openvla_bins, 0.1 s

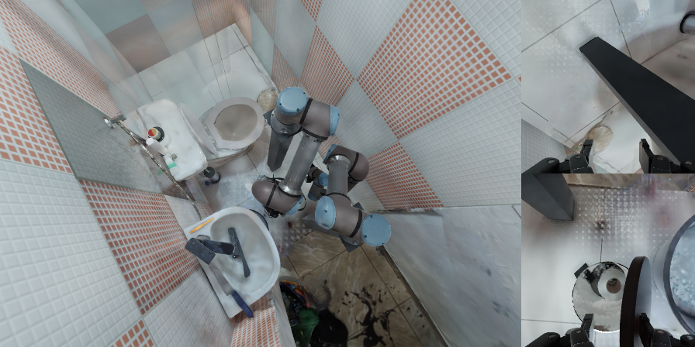R 112 238 1845, 0 17 99, -83 55 -9, 50. L 278 -84 1811, -41 -42 81, -89 -1 -45, 50. Camera 2267, 0 -16 -99

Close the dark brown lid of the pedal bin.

132 126 130 128 128 128 145 128 128 128 128 128 128 144
